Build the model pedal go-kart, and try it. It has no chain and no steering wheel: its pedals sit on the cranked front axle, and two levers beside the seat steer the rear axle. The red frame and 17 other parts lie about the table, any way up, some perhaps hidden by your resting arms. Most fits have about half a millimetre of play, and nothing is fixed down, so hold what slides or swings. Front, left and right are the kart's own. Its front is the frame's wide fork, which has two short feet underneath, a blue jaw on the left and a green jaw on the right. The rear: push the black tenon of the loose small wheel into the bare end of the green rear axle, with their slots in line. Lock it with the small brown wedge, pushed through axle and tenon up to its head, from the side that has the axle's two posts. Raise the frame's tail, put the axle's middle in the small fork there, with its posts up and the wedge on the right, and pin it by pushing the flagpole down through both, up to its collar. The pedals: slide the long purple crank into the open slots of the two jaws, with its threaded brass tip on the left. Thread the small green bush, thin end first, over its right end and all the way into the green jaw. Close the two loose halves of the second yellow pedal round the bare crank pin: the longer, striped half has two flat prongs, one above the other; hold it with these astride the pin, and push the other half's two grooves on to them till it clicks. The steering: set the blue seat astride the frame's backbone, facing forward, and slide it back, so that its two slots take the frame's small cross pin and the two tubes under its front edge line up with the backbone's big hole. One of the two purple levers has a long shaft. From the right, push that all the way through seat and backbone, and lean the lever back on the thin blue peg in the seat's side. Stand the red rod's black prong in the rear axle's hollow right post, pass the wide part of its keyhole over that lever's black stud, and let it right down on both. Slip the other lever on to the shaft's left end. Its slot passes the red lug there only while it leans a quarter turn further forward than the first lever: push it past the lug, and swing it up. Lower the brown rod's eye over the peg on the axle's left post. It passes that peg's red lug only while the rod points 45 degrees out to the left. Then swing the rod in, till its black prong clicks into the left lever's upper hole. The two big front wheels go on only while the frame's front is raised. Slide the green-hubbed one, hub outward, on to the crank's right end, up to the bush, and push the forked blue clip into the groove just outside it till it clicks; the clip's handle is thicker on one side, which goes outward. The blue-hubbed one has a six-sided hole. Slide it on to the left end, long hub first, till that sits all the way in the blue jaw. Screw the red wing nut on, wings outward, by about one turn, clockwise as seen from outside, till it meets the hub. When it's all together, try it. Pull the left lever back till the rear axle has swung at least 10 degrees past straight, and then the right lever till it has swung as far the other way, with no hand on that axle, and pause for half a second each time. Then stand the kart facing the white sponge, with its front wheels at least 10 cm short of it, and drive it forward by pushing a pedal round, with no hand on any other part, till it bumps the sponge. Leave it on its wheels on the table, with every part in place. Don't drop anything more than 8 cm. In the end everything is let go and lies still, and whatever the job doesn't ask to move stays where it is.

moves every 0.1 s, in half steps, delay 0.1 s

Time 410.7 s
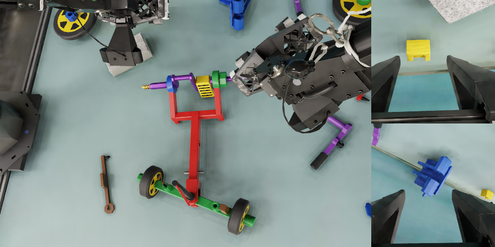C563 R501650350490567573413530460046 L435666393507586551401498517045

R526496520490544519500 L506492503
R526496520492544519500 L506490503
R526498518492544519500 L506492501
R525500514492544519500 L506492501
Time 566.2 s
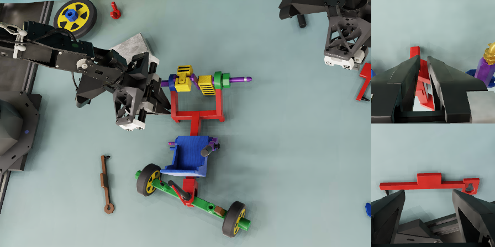C563 R541665344518598489554499584046 L447669331539592489517505598006

R513532491
R513534491498496496500
R515532491497496494500
R515530489497496494500
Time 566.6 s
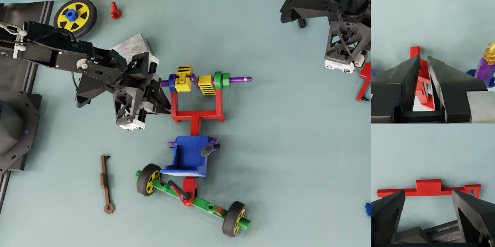C563 R541668344517598491553499585046 L447669331539592489517505598006

R515530489496498494500
R515530489495498492500
R515524489495498492500
R513520489496496494500
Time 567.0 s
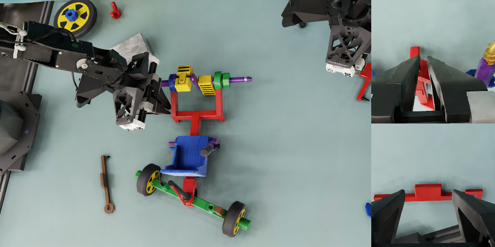C563 R542671344517598491553498585046 L447669331539592489517505598006

R513516489496496494500
R511516491496496494500
R513516491496496494500
R513516491496496494500
R513516489496496494500
R513514491496496494500
R511514489496498494500
R511514491496496494500
R511514491496496494500
R511514491496496494500
R511514491496496494500
R511512491496496494500
R509512491496498494500
R509512493496496494500
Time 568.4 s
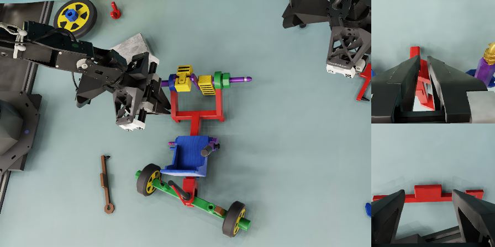C563 R542671344517598491553498585046 L447669331539592489517505598006

R509512493496496494500
R509512493496496494500
R509512493496496494500
R507512493496498494500
R507512493496498494500
R507512493496496494500
R508512495496496496500
R506512496496496496500
